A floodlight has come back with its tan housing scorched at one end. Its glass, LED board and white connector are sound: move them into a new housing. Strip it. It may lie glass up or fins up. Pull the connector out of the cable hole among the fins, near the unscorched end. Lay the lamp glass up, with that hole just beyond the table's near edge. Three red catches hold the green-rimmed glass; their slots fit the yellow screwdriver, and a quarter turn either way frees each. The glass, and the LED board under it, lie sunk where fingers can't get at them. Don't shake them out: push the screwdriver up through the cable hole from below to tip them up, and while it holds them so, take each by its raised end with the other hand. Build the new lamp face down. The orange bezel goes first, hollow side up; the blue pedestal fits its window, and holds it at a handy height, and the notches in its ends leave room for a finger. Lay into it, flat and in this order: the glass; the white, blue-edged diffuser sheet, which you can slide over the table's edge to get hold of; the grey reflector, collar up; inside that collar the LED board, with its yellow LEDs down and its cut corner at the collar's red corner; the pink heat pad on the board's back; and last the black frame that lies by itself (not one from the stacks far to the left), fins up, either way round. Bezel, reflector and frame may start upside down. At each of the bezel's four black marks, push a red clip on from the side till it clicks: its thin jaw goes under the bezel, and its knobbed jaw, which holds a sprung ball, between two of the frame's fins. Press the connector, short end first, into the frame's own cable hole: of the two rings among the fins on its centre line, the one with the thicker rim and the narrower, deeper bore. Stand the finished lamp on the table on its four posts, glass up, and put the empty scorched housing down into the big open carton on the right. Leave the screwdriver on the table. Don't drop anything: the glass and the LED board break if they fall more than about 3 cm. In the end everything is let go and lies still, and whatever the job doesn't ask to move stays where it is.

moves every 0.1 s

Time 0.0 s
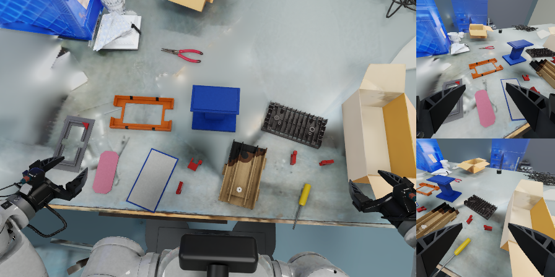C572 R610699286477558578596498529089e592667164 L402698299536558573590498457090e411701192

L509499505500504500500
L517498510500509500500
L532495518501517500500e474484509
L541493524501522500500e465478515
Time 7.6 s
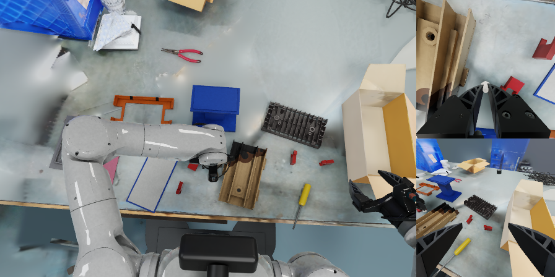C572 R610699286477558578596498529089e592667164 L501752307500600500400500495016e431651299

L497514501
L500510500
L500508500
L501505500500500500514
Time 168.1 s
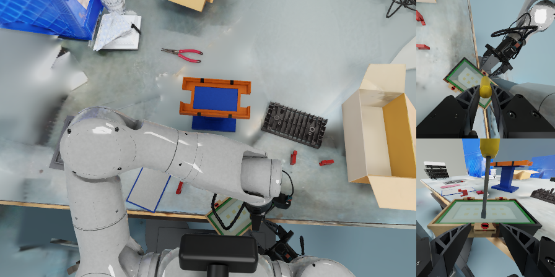C572 R539748254442534574579500561055e620658197 L535707263517596478479481404022e452611288

R511495488 L503485519504517490490
R514491485500498499480 L504484521503522487490e479506503
R516488486502496497480 L504484523503526485490e480501499
R515481498507491493488 L501487529506527486490
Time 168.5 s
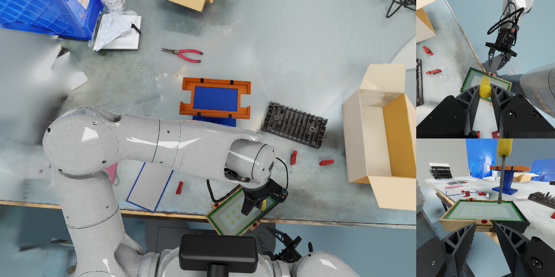C572 R543743249439533572576496565036e619650198 L536701271527593474444493417022e444614289

R515475508510488490500 L501489529505528485490
R516468519516484487500 L501492528505529485490
R517465523520481485500 L500495529505528485490e486523511
R517467527523481483500 L501497528504528485490e489529514
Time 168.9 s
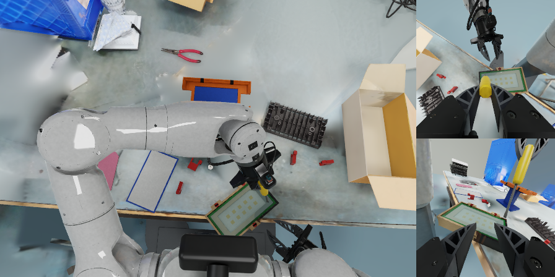C572 R549730255428530563554467577036e614637190 L537698281534588467415514450022e440619292

R516470529524482483500 L502498527503528484490
R513473531525484483500 L502502526504528485490
R511476532526484483500 L502505526504528485490
R508477532527484485500 L502508523503524487490e506533513
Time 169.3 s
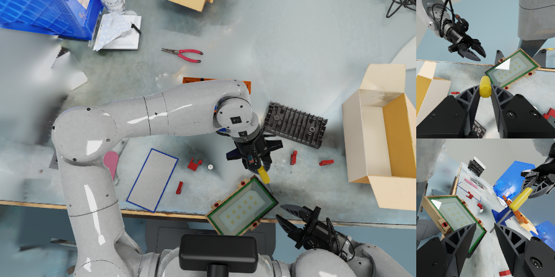C572 R553720267421528554523431569036e610637184 L538699291536582456407535489022e440629297

R508478533528485485500 L502509520503520489490e507532511
R507479533529486486500 L502507513502515492490
R505479532529485487500 L502506509501510495490
R504478530529485488500e511520513 L502503505501505497490
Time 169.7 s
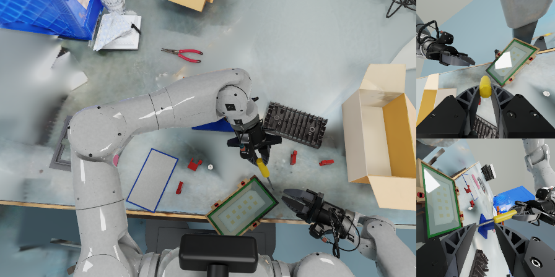C572 R556711278415525547493408538036e612647184 L538701296535580451411544508022e442637299

R503477529529486488500e512516518 L501501503
R501478526529485489500
R501478525529485489500
R500480522529485489500
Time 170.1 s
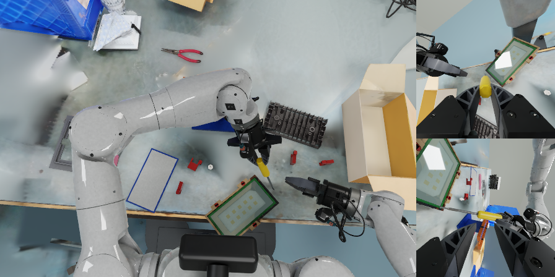C572 R556703288410523537472404494036e617653191 L539702296535580451411545509022e442637300

R498480520529484490500
R496483516528483490500e511503530
R495487514528483490500e510500530
R493493509527482490500
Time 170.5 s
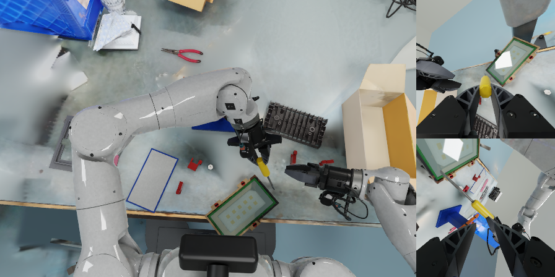C572 R554697293406526524465421450036e621655202 L539701296536580451411545509022e442637300

R492496507526481490500
R490501504525481489500
R489506502524481489500
R490509500521483490500
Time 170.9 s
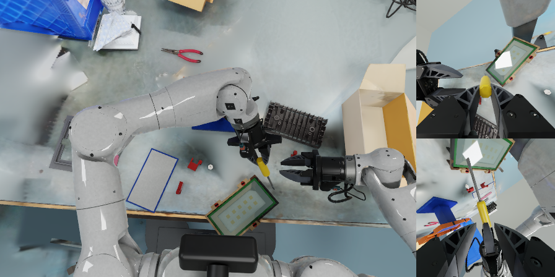C572 R550698294407536509473450418036e623656212 L539701297536580451411545509022e442637300

R491510499518485491500
R493508499512489494500
R495505500508492496500
R498503501504496498500
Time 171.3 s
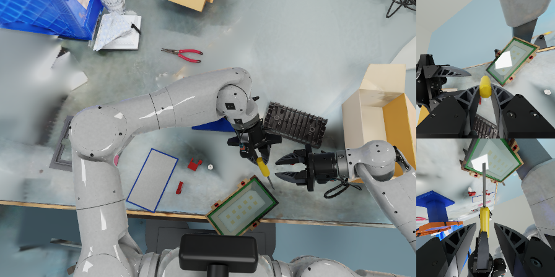C572 R548702294410543502482466408036e624656217 L539701297536580451411545509022e442637300

hold
hold
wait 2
R494502500
R488505500501501500500
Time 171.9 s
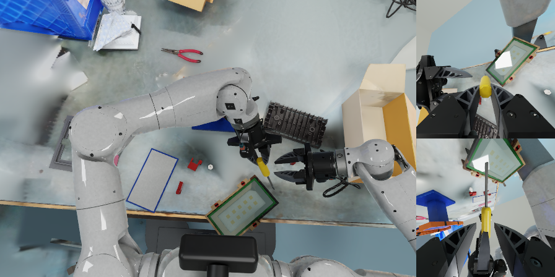C572 R547702295410544503481467407036e624656218 L539701297536580451411545509022e442637300

R484507498
R484508497
R487506497
R490504497499500500500
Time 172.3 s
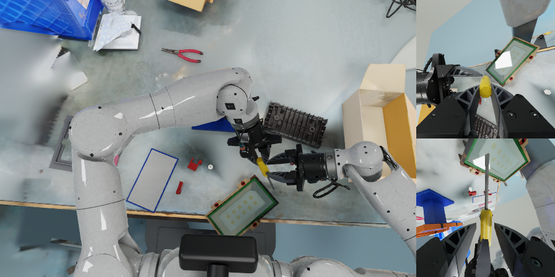C572 R541704295410544503481468407036e624656219 L539701297536580451411545509022e442637300

R492504498
R493504499
R495503499499500500464
R497501498500500500464
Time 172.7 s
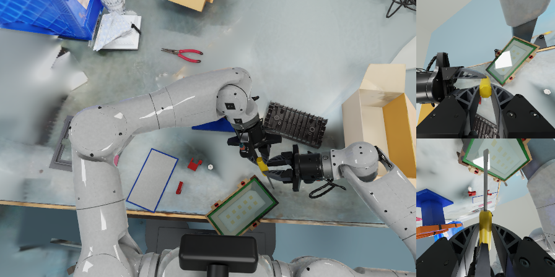C572 R539705295410544503481468407022e624656220 L539701297535580452411545509022e442637300

R499501499500500500477
R499501499499500500478
R499501499499500500478
R499501499
R500500499
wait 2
L500500500500500500514
L500500500500500500514
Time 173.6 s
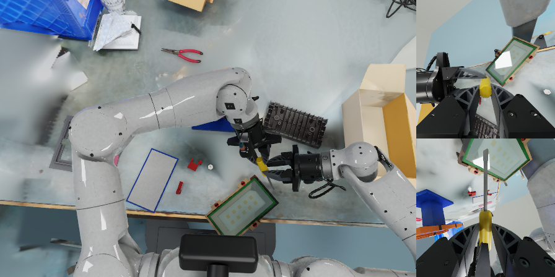C572 R539706294410544503480467408022e624656220 L539701297536580451411545509028e442637300

L500500500500500500513
hold
hold
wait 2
L498496503
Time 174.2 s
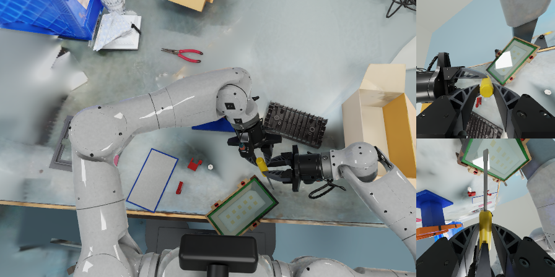C572 R539706294410544503480467408022e624656220 L538701297536580451411545509035e442637299

L495492505
L494485509
L492482511
L493484511
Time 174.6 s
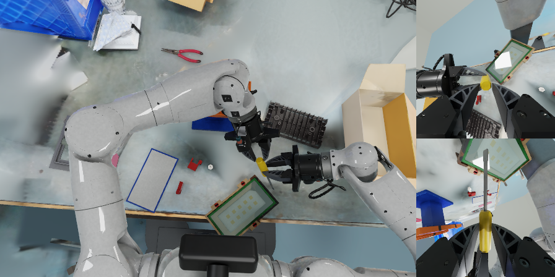C572 R539706294410544503480467408022e624656220 L536696300535580451411545509035e441636299

L495487509
L497492505
L499496502
hold
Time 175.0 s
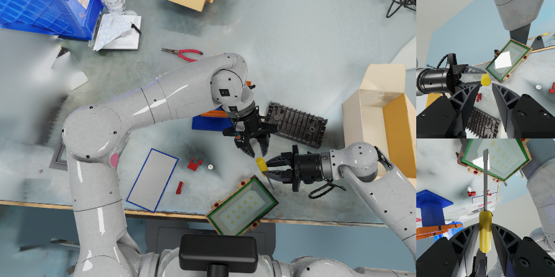C572 R539706294410544503480467408022e624656220 L535694301535580451411545509035e441634299

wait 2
R501501494496502502490
R502502487492505504490
R504504476485508506490 L499503499500495501478
R506505470480511507490 L498507497501490502478
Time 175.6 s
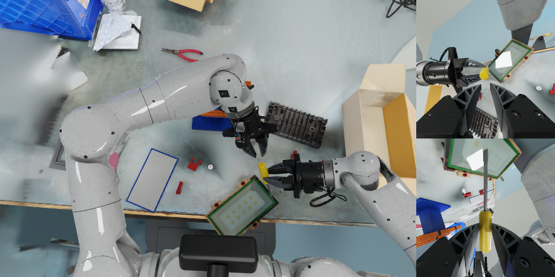C572 R540706288408538505476453415022e623656213 L535694301537580453411544505022e439634298

R508507465475514509490 L495513493503483504486e478489492
R509508462472515511490 L493516490504478506500e474488489
R510511463470516512490 L490520488503472508500
R510512465470516512490 L490522486502469508500
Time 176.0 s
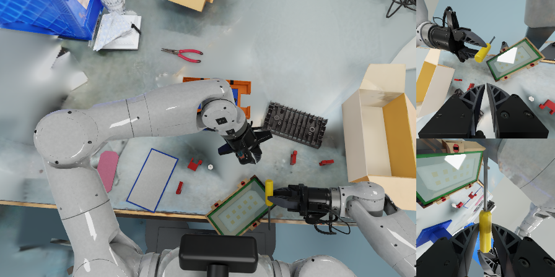C572 R543709274404525513472421446022e620653198 L533701298544585472411537473014e430631295

R510513469470516511490 L489523485500468508500
R509514472470516511490 L490521485497468508500e485507497
R509516475470516511490 L489521486492468508500e489517501
R510517477470516511490 L492520484487469506500
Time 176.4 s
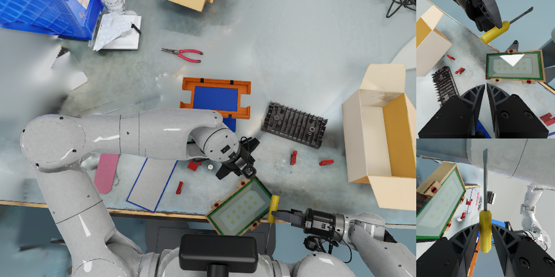C572 R546714263405515526481402488022e616648190 L529709293543590488431524432014e424633293

R511519479470516511490 L492519486484470505500
R512520480469516511490 L492518487482471504500
R511521482469516511490 L492518489479472503500
R511521483470516511490 L492517489477474501500
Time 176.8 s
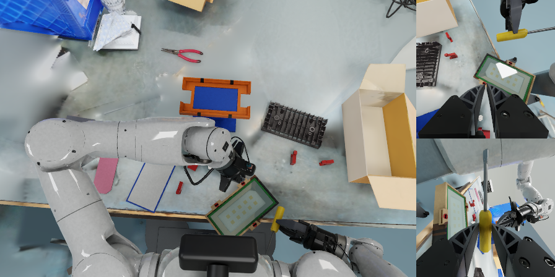C572 R550721257410512542502405532022e615644189 L526716289543588481464498407014e419643294

R511522484470516512490e504492511 L492516490475475500500
R511523485470516512490e506493515 L491515491473475499500
R510525486470514511490 L491515492472476497500
R510525489470514511490 L490515492471477496500e477521485
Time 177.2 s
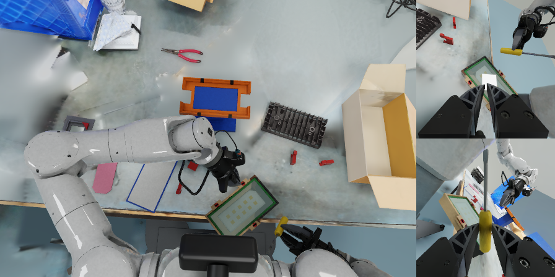C572 R554728253418516555526424560022e616642192 L523720285552579468493466406014e412654291

R510525493470515512490 L490514491471479494500e477517482
R509526494470515512490 L488515491472479494500
R509528498470514511490 L487515488471479493500
R509528501471513511490e509506529 L487516486471479493500
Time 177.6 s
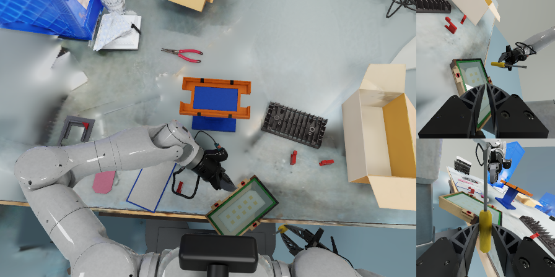C572 R560740252429529565556467576022e620643201 L519724281572555457515428433014e402663282

R507526504475512511490 L486516483471479492500
R506526505477510509490 L485516480472478491500
R503533498481503504490 L484518475473477491500
R500539491485496501490 L483519469474476491500
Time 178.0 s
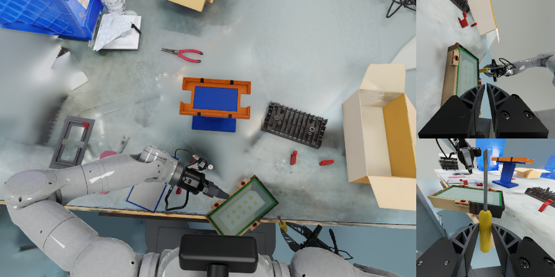C572 R562750253433539563567494574022e623646209 L515728276588532465520408465014e393669271

R497552479488487496490 L481521462476474491500
R494561472490480493490 L479523456478473492500
R491563470492479492490 L480523453483474494500
R489560472493481492490 L481523453487476495500e490508461
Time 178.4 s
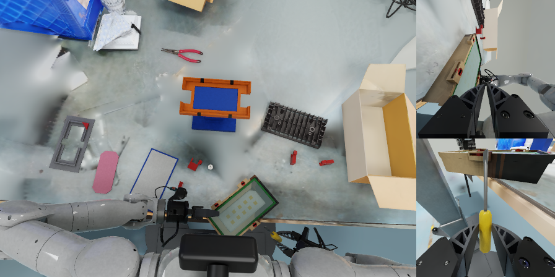C572 R559776243425555537545502589022e624662221 L506737262599514500514401499014e385672253

R477549480499493491490 L486517461491484497500e495509473
R466539488505504490490 L491514469492489498500
R453526490508512491490 L496507484496494499500
R447520495511517492490 L499504490
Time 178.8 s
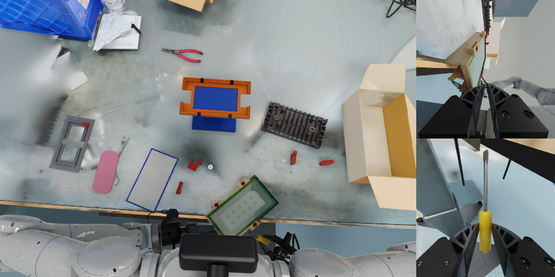C572 R550791241437563545550488586022e620677228 L503741253598512513511401509014e383675246

R448511501511516500490 L500500497
R452506507511513507490 L500500498
R466502517512509515490 L500500498
R468496521512505522490
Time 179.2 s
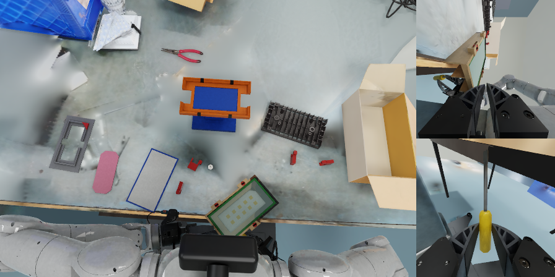C572 R532793246444549567568480571022e609698230 L503741253598512513511401509014e383675246

R479498522511503519490
R480498518510503517490
R486494511507502511490
R489491506504501506490
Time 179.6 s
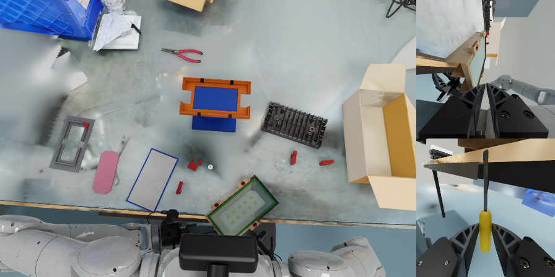C572 R525790255439523576575487565022e601707229 L503741252598512513511401509014e383675246

R494487503501500503490
R494485501
R497490500
R499497499
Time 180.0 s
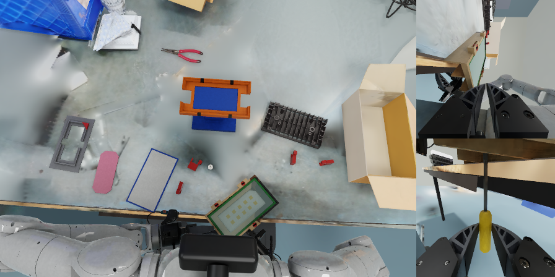C572 R523786256439522576576488564022e602706230 L503741252598512513511401509014e383674246

hold
hold
R499498499
R498495500500501499490
R497494500
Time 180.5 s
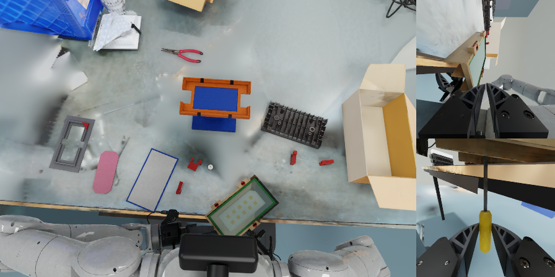C572 R523785255439522576576487564022e603705230 L503741252598512513511401509014e383674246

R498494500
R499494501
R499494501
R498494500
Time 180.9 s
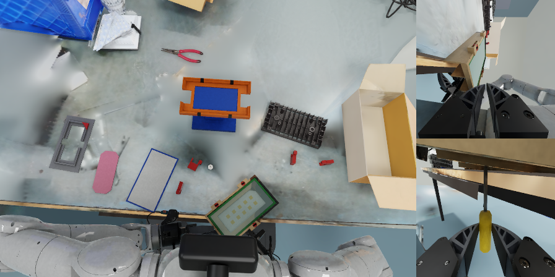C572 R522782256440522577576487564022e604704230 L503741252598512513511401509014e383674246

R498494500e505496495
R498493500e505495494
R498492500
R497492500
